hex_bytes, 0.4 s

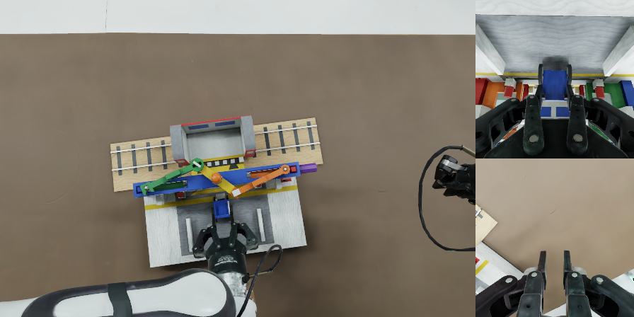R 399 614 40, 0 100 0, 81 0 -59, 20. L -24 759 -22, -10 70 70, -99 1 -15, 37. Camera 873, 1 99 15, 100 -1 0

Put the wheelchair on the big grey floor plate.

800800800800800800C72800800800800800800FFF
